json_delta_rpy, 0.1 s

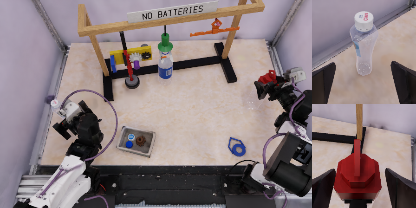R 365 -392 204, 96 29 -3, 29 -96 3, 78. L 236 395 164, 63 77 -10, 77 -63 1, 87. Camera -157 16 960, 49 4 -87, 1 -100 -4

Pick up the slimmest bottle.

{"right": {"position": {"x": -2.9, "y": -0.3, "z": 0.2}, "grip": 0.89}, "left": {"position": {"x": 0.9, "y": 0.6, "z": -3.1}, "rotation": {"roll": 0.2, "pitch": 0.4, "yaw": 0.4}}}
